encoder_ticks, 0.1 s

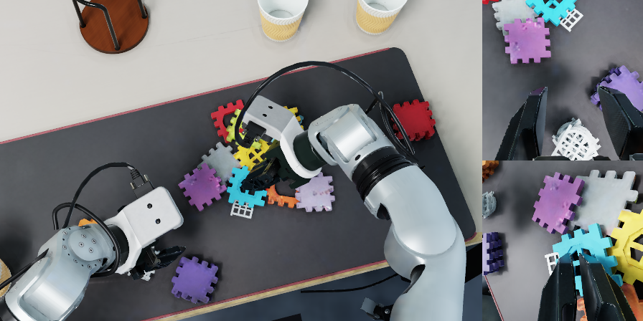R joints -74 -40 70 46 61 47 58, 328 -64 28, -2 70 -72, 66 -53 -53, 6. L joints -49 52 -39 -24 -37 60 -34, 269 50 62, 21 -59 -78, -95 -31 -1, 43. Camera 58 1 929, 32 -6 -95, -19 -98 0
1202,1593,2848,2573,2738,2580,2710,6,1492,2637,1603,1778,1631,2731,1658,43

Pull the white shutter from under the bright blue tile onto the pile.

1204,1597,2859,2582,2730,2583,2712,6,1538,2493,1708,1720,1563,2941,1877,44
